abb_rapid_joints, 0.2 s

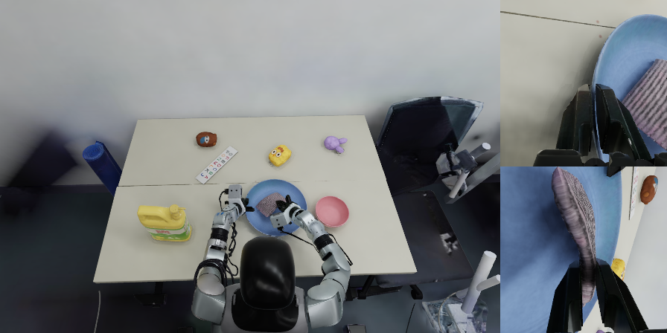R joints -54 -33 40 31 -43 -13 27, 408 -60 57, 62 49 -61, 51 34 79, 10. L joints -54 10 0 40 -33 42 1, 430 70 31, 69 -34 -64, -11 -92 36, 4. Camera -103 40 1098, 55 2 -84, 5 -100 1
T_ROB_R: MoveAbsJ [-53.8,-32.5,40.1,30.7,-42.6,-12.5,27.1], vmax, fine, tool0;
T_ROB_R: g_MoveTo 10.0;
T_ROB_L: MoveAbsJ [-53.9,9.6,0.1,39.8,-33.2,42.3,1.2], vmax, fine, tool0;
T_ROB_L: g_MoveTo 4.3;

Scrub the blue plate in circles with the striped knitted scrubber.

T_ROB_R: MoveAbsJ [-55.0,-34.7,39.9,35.0,-41.6,-17.6,25.2], vmax, fine, tool0;
T_ROB_R: g_MoveTo 0.0;
T_ROB_L: MoveAbsJ [-54.9,9.8,0.0,41.0,-33.4,43.6,0.3], vmax, fine, tool0;
T_ROB_L: g_MoveTo 0.0;
